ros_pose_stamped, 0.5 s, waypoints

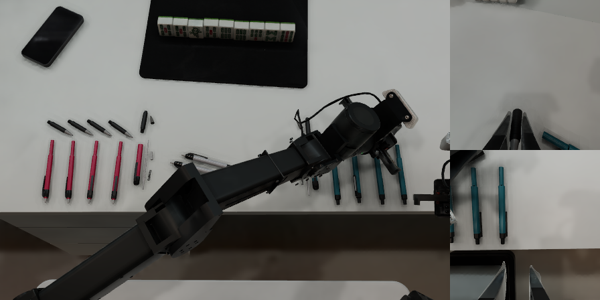R 217 -384 99, 32 0 -95, -1 -100 -1, 23. L 375 -332 43, 42 -80 -43, -88 -47 0, 10. Camera 0 1 850, 37 0 -93, 0 -100 0
right_pose: {position: {x: 0.2170, y: -0.3839, z: 0.0986}, orientation: {x: -0.986, y: 0.006, z: -0.164, w: 0.002}}
right_gripper: {position: 0.0227}
left_pose: {position: {x: 0.3748, y: -0.3320, z: 0.0433}, orientation: {x: 0.724, y: -0.435, z: 0.458, w: 0.276}}
left_gripper: {position: 0.0099}

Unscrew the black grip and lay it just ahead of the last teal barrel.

right_pose: {position: {x: 0.2040, y: -0.3887, z: 0.1042}, orientation: {x: -0.992, y: 0.002, z: -0.130, w: -0.002}}
right_gripper: {position: 0.0235}
left_pose: {position: {x: 0.3827, y: -0.3409, z: 0.0321}, orientation: {x: 0.730, y: -0.421, z: 0.467, w: 0.268}}
left_gripper: {position: 0.0000}
